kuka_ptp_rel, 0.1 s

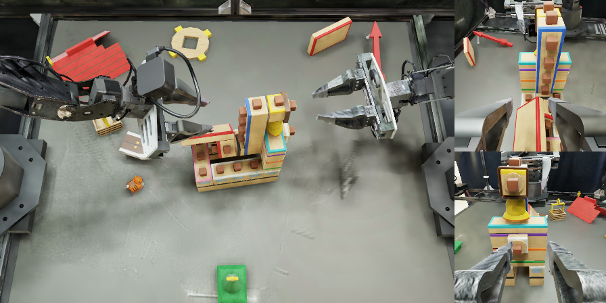R joints -48 -9 68 113 65 29, 97 -145 171, -16 97 -17, 99 16 -1, 36. L joints 7 -14 49 -17 -6 19, 71 53 183, 15 -87 -47, -99 -17 -1, 39. Camera -267 12 839, 38 0 -92, 1 -100 0

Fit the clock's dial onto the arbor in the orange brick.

R: PTP_REL {A1 -0.25, A2 -0.04, A3 -0.36, A4 0.01, A5 0.31, A6 0.45}
R: GRIP(35.0)
L: PTP_REL {A1 1.10, A2 -0.52, A3 -0.62, A4 -0.25, A5 1.91, A6 0.47}
L: GRIP(38.6)
